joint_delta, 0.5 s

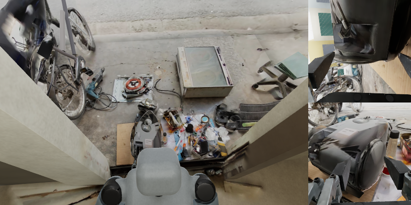R joints -124 73 18 129 -4 9 -6, 258 -64 218, 85 44 -29, 46 -89 0, 56. L joints 117 -57 -5 -116 72 27 -27, 247 150 153, 96 -15 -26, -26 1 -97, 101. Camera -90 11 1511, 54 -1 -84, -3 -100 -1

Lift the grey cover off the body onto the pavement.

R511493478490492504516499 L493479489517522488517500
